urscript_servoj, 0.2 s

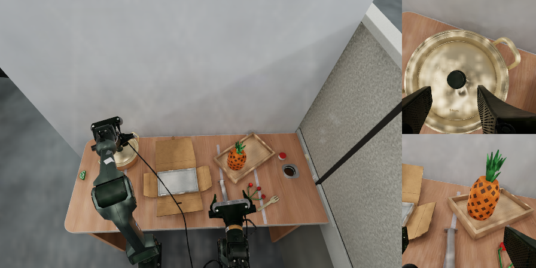R joints -2 5 1 -3 21 -8, 178 -156 134, 93 0 -36, 6 -98 16, 100. L joints 19 105 -82 0 50 -1, 412 310 142, 37 14 -92, 36 -93 0, 49. Camera -122 -37 1001, 56 -2 -83, -3 -100 0
servoj([-0.0319, 0.0799, 0.0120, -0.0473, 0.3730, -0.1449]) # right
rq_move(0) # right
servoj([0.3330, 1.8325, -1.4389, -0.0009, 0.8677, -0.0108]) # left
rq_move(130) # left

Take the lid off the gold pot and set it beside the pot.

servoj([0.3397, 1.8448, -1.4545, -0.0071, 0.8738, -0.0065]) # left
rq_move(126) # left
